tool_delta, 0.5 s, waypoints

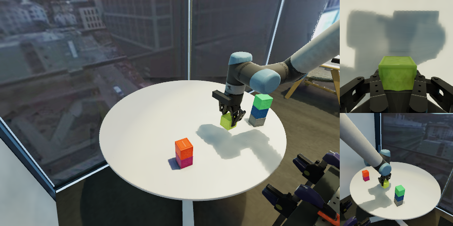R 248 485 615, 0 100 0, -49 0 87, 42. Camera 569, -3 57 82, 100 5 0

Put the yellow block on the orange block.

R682478429500500509460
